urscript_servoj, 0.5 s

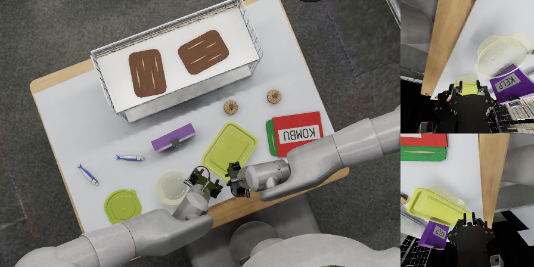R joints 48 25 -102 -101 -120 -56 15, 229 17 58, 5 26 -96, -98 20 0, 18. L joints -65 37 123 -110 96 -27 -32, 256 74 67, 19 -28 -94, 84 55 1, 44. Camera 285 88 1378, 7 -3 -100, -38 -92 0
servoj([0.8406, 0.4402, -1.7749, -1.7646, -2.0911, -0.9698, 0.2579]) # right
rq_move(191) # right
servoj([-1.1284, 0.6523, 2.1530, -1.9139, 1.6703, -0.4661, -0.5588]) # left
rq_move(97) # left

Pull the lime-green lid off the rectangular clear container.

servoj([0.8386, 0.4405, -1.7768, -1.7621, -2.0901, -0.9705, 0.2570]) # right
rq_move(255) # right
servoj([-1.1097, 0.6226, 2.1567, -1.8592, 1.6894, -0.4479, -0.5227]) # left
